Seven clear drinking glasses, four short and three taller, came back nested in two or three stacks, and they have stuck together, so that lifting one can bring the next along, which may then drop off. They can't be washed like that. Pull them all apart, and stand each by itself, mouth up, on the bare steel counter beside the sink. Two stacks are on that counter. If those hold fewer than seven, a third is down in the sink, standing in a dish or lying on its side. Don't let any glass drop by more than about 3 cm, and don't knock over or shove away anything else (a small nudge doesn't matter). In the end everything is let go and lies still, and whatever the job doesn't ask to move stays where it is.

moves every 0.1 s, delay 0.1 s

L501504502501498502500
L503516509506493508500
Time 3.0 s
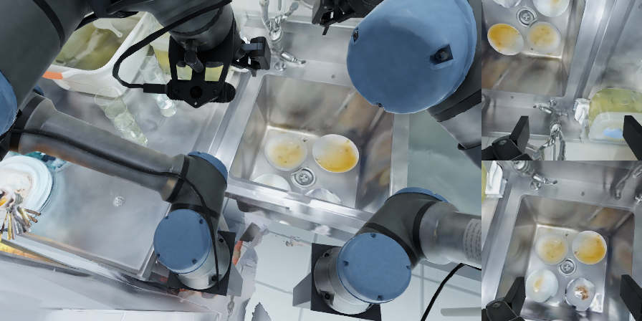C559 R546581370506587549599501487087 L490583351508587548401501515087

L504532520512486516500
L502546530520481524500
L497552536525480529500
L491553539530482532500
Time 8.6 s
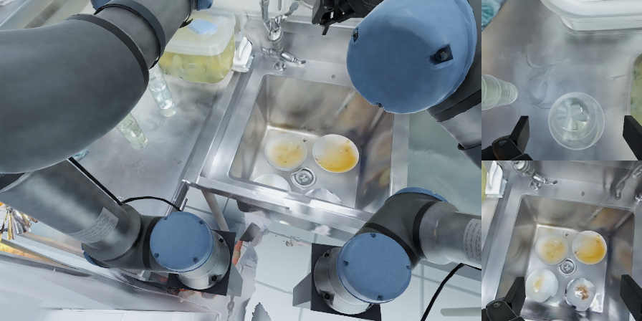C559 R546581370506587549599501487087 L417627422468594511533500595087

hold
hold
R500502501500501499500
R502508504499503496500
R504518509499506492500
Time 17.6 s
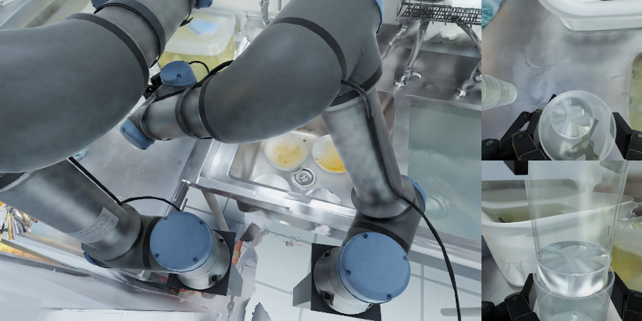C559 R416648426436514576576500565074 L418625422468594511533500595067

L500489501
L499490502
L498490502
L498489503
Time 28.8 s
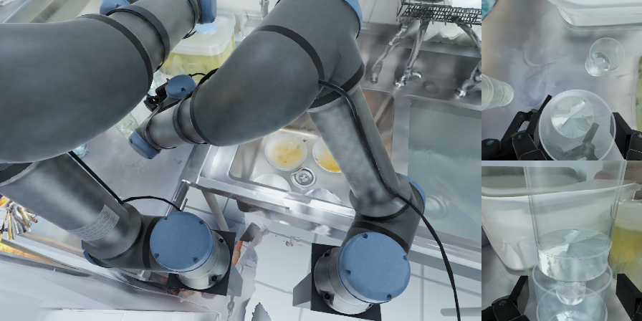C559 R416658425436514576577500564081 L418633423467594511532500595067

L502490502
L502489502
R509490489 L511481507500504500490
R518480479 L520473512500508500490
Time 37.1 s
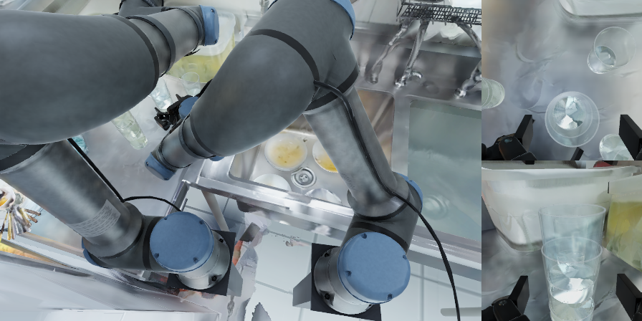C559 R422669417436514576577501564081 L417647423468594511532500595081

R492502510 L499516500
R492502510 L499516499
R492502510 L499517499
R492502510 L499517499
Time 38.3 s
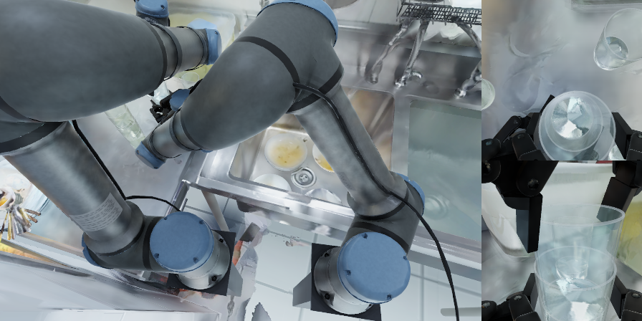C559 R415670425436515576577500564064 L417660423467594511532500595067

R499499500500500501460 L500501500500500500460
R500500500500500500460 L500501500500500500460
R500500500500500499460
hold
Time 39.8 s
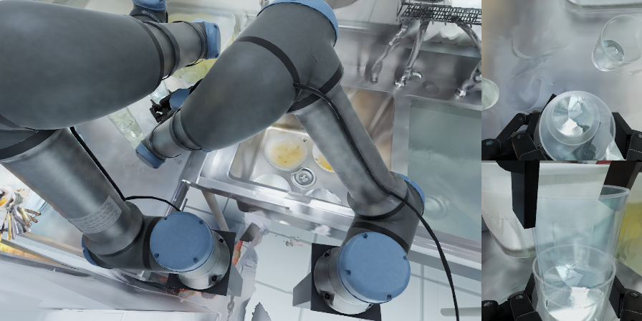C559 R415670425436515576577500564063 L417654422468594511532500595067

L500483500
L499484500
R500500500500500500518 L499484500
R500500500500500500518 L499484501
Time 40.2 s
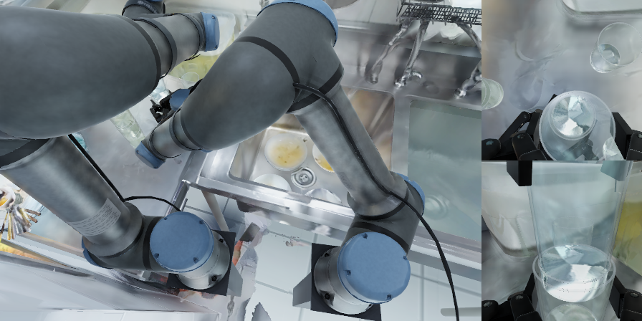C559 R415670425436515576577500564063 L417649423468594511532500595067

R500500500500500501518 L500483500
R500500500500500501514 L500484500
L501484500
L501484500
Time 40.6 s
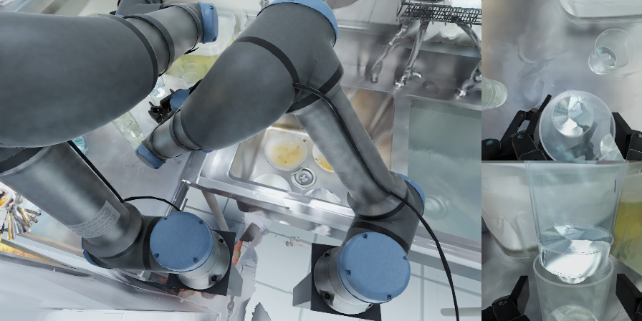C559 R415670425436514576577501564081 L417644422468594511532500595067

R508492491 L509478495500497500490
R515483482 L515473491500494500490
R521472473501499500500 L526468485500490500490
R522469470 L530469483500489500490
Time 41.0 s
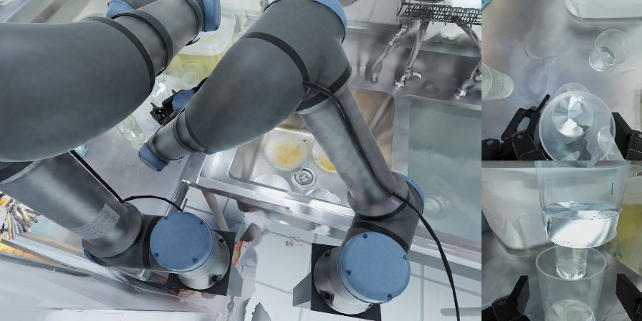C559 R419666420436515576576500565081 L422635420467594509526500597067

R519468466501494500500 L534469480500488500490
R515468464500491501500 L533470480501488501490
R511471465500489501500 L531472481501489501490
R511473468500490500500 L529474483501490500490
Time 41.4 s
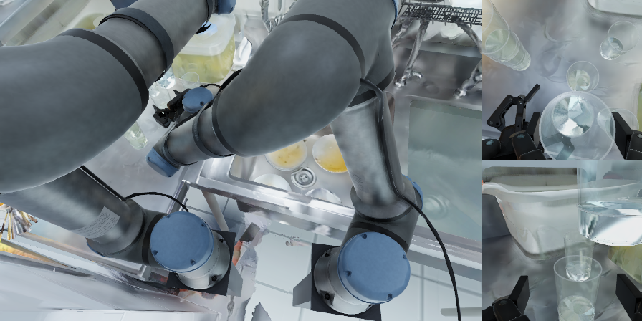C559 R426656407429514569570500571081 L434625412466594504511500599067

R506483481500494500500 L517484491500494500490
R502491492 L507492496500497500490
hold
hold
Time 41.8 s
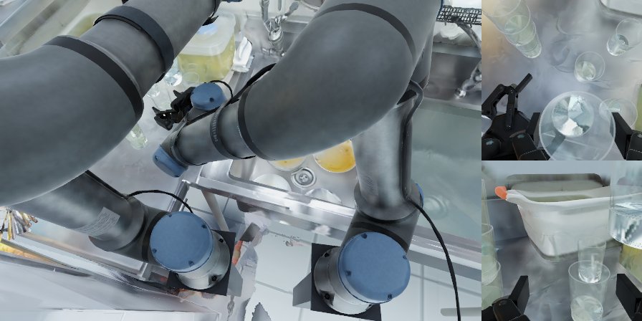C559 R427652403426514565566500575081 L439621410466594502506500600067

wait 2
R491493473500492500500
R479482421500477500500
R476478399500471500500
R487485434500481500500
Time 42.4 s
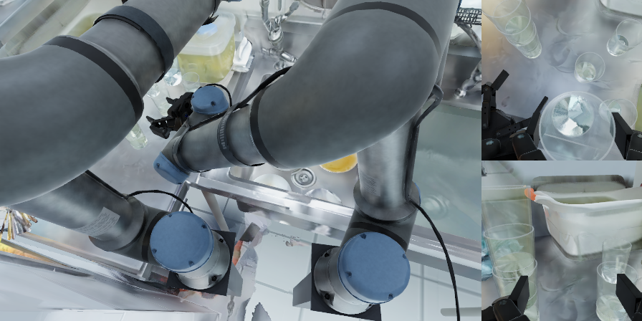C559 R423648387416514553553500585081 L439621410465594502506500600067

R497495480500494500500
hold
hold
hold
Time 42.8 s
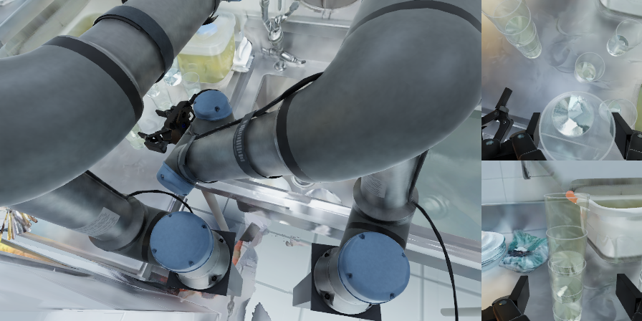C559 R421646376411515543544500590081 L438621410465594502506500600067

L501510502500497500490
L502536505500488499490
L503569507500478499490
L502594504500470499490
L500600498499468500490
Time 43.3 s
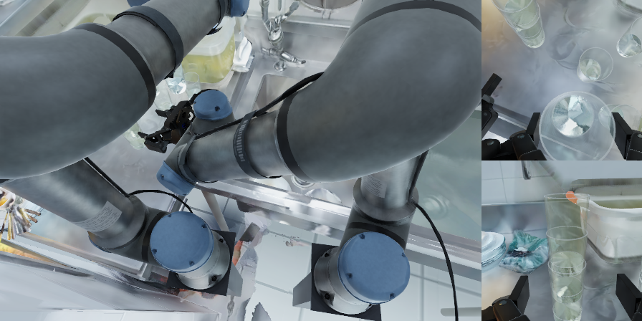C559 R421646376411514543544500590081 L439636412467594496488499599067

L498590492499471500490
L498561491499480501490
L499529494500490501490
L500508498
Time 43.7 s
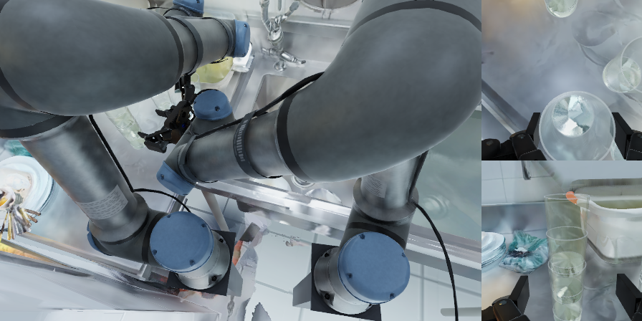C559 R421646376411514543544500590081 L439665410469594485456500590067

L500502499
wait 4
L500502500
L501502500
L501503500
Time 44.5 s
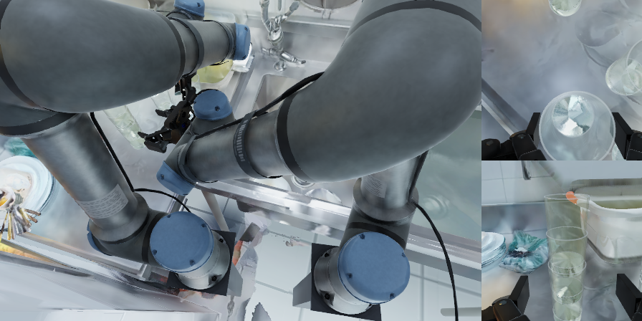C559 R421646376411514543544500590081 L438665409469594485456500590067

L500503500
L500503500
L500503500
L500503500
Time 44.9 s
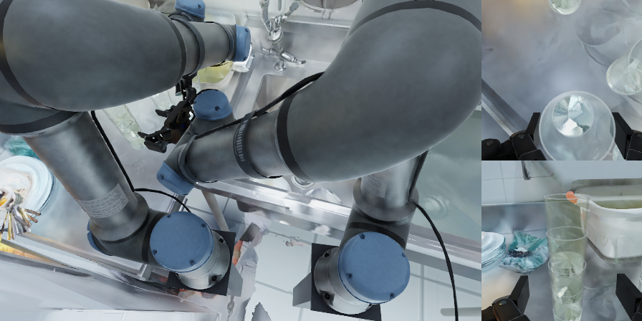C559 R421646376411514543544500590081 L439666409469594485456500590067

L500503500
L500503500
hold
hold
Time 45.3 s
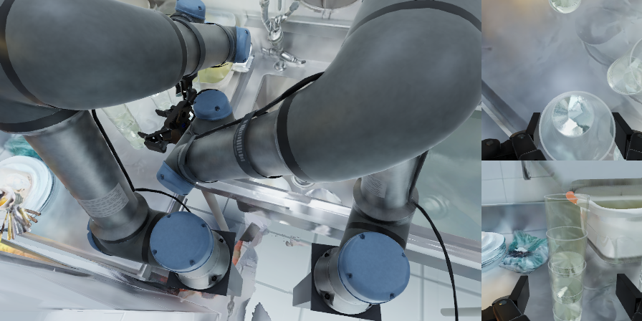C559 R421646376411514543544500590081 L439667409469594485456500590067

L500502500
L500503500
L500503500
L500503500
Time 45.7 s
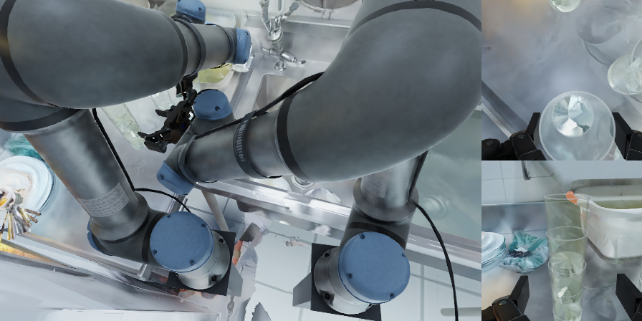C559 R421646376411514543544500590081 L439668410469594485456500590067

L500503500
L500503499
L500502500
L500503500
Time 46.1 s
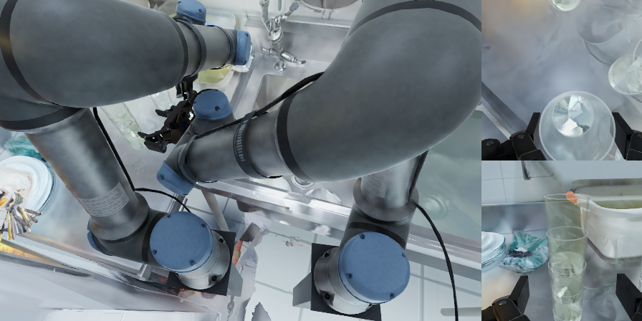C559 R421646376411514543544500590081 L439669409469594485456500590067

hold
L500502500
L500502500
L500503500
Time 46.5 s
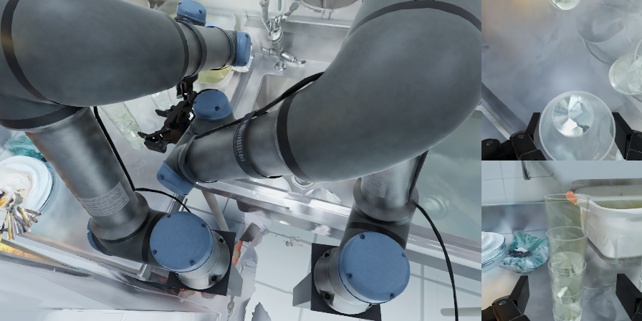C559 R421646376411514543544500590081 L439670409469594485456500590067

L500500500
hold
L500499499
hold
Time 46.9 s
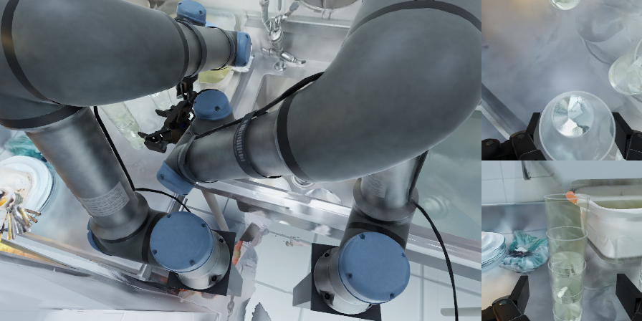C559 R421646376411514543544500590081 L439670410469594485456499590067

hold
hold
L500499501500500500514
L500499501500500499514
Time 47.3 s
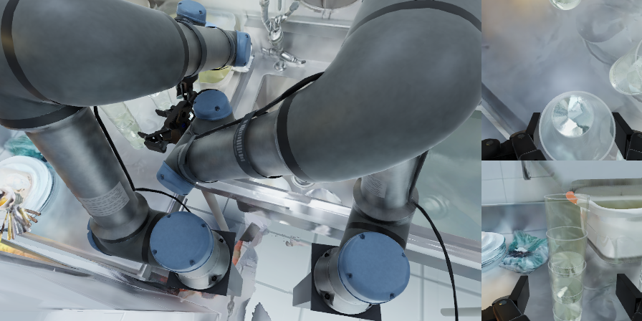C559 R421646376411514543544500590081 L439670409469594485456500590067

L499485500500500499514
L499470499500500500509
L487458493499498502500
L474457487499496503500
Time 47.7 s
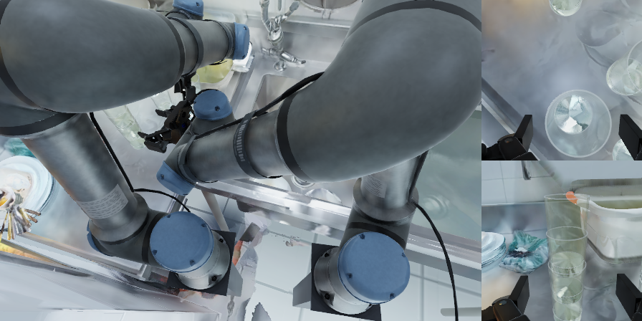C559 R421646376411514543544500590081 L438663409469594484455500590081

L462460481498494503500
L459462479498493504500
L457465478497493504500
L457465478497492504500
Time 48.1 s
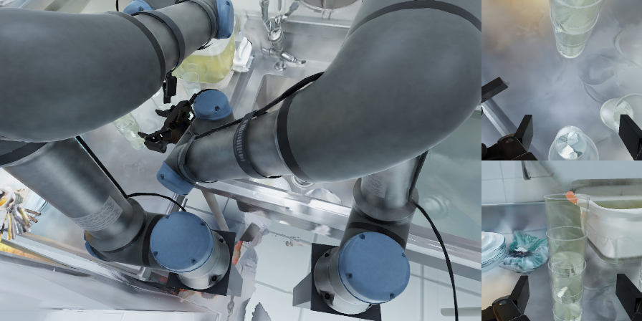C559 R421646376411514543544500590081 L425649402467592479449501586081

L457465478497493504500
L457465477498492504500
L457465477498493505500
L457465477498492504500
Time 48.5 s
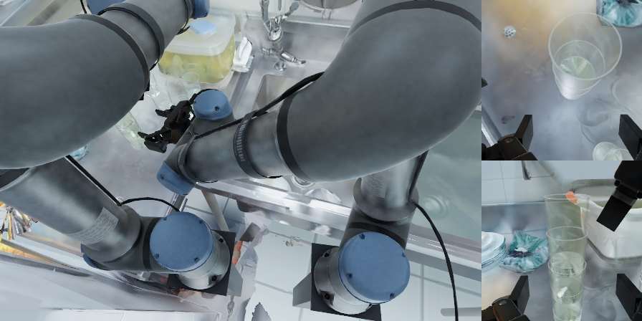C559 R421646376411514543544500590081 L409636394464589473441501581081

L462468481497494504500
L466472483498494503500
L481484490499497502500
L491494495
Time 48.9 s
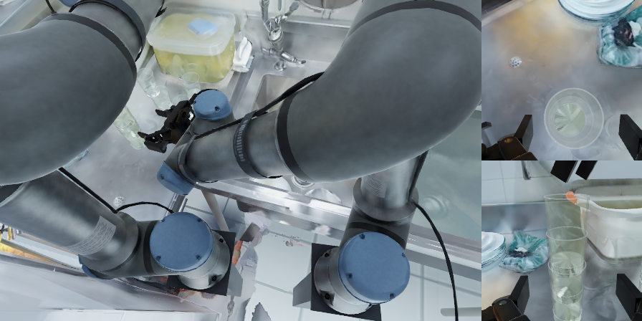C559 R421646376411514543544500590081 L396625387463587467434500576081

L500500500
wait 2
R494501502 L500502500
R489502505 L501505499
R485503507 L501507499
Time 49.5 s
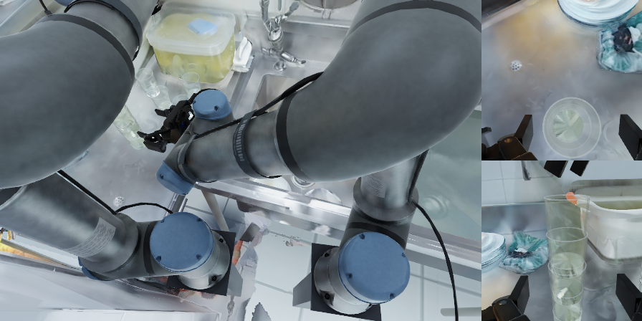C559 R419645376411514543544500590081 L395625386463587467434500575081

R486504506 L501507499
R486504506 L501506500
R485504506 L501506500
R485504506 L501507500
